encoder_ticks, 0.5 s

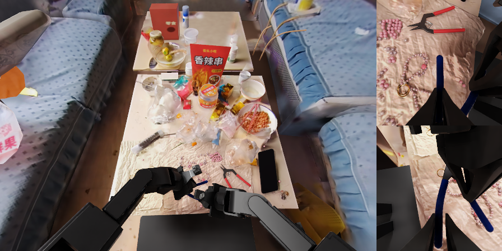R joints 9 17 36 -84 14 38 20, 293 -17 90, 16 59 -79, 98 -21 4, 14. L joints 1 -14 -33 73 3 -46 -28, 343 13 87, 4 -63 -77, -95 -27 17, 7. Torso joints 60. Base. Camera 216 27 771, 50 1 -87, 0 -100 -1
2151,2236,2454,1090,2209,2479,2281,14,2055,1893,1673,2878,2081,1530,1725,7,60,0,0,2048

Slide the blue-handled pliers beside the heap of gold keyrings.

2151,2236,2454,1089,2209,2480,2288,28,2055,1895,1673,2878,2081,1529,1724,0,60,0,0,2048
